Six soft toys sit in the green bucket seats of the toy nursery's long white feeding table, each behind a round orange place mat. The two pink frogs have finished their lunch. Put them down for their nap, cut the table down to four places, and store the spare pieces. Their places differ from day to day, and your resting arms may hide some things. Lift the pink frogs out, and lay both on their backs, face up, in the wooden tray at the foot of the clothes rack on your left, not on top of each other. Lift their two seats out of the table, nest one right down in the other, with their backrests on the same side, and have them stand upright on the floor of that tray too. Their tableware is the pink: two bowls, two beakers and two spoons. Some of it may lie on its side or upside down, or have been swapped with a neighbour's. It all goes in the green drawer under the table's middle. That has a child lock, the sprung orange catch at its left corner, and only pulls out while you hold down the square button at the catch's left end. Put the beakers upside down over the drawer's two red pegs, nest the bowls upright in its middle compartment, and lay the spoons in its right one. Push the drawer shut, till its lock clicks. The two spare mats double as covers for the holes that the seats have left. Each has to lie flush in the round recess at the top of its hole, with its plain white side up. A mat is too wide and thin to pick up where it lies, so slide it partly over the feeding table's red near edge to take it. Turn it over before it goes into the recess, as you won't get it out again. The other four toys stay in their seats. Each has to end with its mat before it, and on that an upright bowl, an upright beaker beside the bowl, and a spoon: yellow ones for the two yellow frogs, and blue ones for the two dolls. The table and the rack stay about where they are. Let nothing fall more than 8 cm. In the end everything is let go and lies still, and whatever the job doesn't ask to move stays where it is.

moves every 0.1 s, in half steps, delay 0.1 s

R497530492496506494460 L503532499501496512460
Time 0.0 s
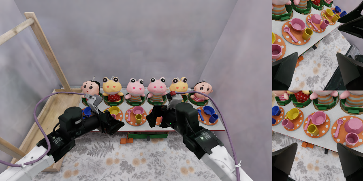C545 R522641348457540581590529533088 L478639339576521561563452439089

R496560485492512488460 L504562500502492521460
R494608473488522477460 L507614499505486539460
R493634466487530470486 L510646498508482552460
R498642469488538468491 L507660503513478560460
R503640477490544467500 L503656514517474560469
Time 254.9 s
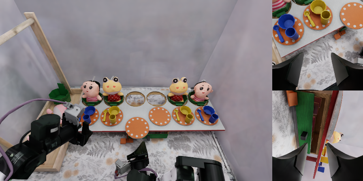C545 R508685329483517597486402515041 L443644330539550577590499456063

R480442520524500530500
R486440518520504533500
R493440516516506533500
R497442516513508534500
R500448515512508532500
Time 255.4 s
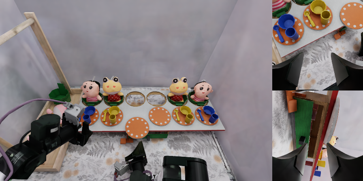C545 R505684329478512597484402508041 L443644330539550577590499456063

R500448515512508532500
R501450513512508533500
R501452513512508533500
R499458508511506531500
R496464505508506527500
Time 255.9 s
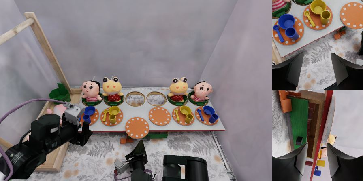C545 R506682331479509597487401506041 L443644330539550577590499456063

R495472502507504523500
R495478502505502519500
R496484500503502514500
R497492501500500509500
R497496501
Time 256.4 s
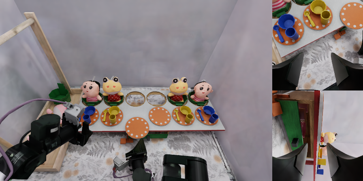C545 R505678331481504598496400503041 L443644330539550577590499456063

hold
hold
hold
R500500515
R499498532
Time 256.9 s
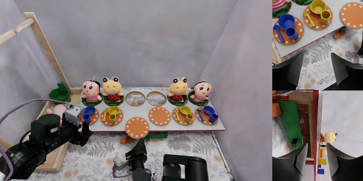C545 R505678331481504598497400503041 L443644330539550577590499456063

R497498542
R488498543
R479502537501492498500
R478506534500492496500
R481510522499492493500
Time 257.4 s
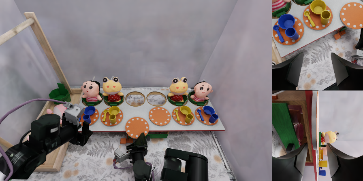C545 R506677339484503599501400503041 L443644330539550577590499456063

R484510511499492493500
R487510501499492493500
R489510500500494491500
R489510500500494491500
R491510500500496491500
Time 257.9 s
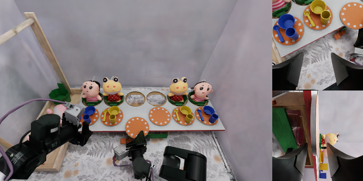C545 R505677341483503599502400503041 L443644330539550577590499456063

R492508499499496493500
R494504499
hold
hold
hold
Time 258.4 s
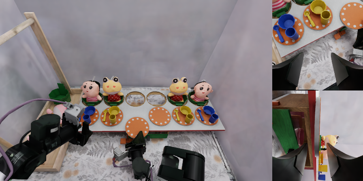C545 R504678341481503598499400503041 L443644330539550577590499456063

hold
hold
R502502501501500498460
R502502501500500500460
R502500501500500500473
R501504498498500499493
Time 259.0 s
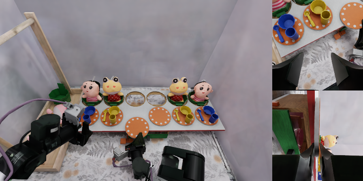C545 R504677341481503598499400503008 L443644330539550577590499456063

R501506498498500499493
R501506498499500497493
R503506499
R503504499
R503484499
R503464499
R503436503498502504493
R501414507497504512493
R498392523494512539493
R496382540491518560493
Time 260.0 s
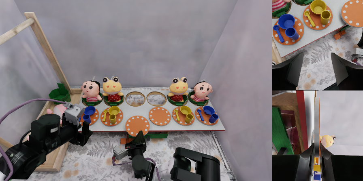C545 R504670341481505598498400505008 L443644330539550577590499456063

R501400553488526578493
R506426557482530586493
R508458556480532590493
R511468555479532593493
R512472553481534599493
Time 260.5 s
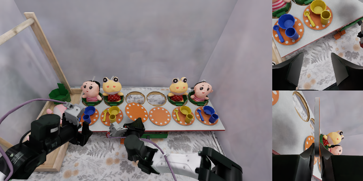C545 R502654352493508599542410510008 L443644330539550577590499456063

R509474554482536601493
R505480554483536604493
R500488555483534604493
R498498554482532601493
R496498553482532601493
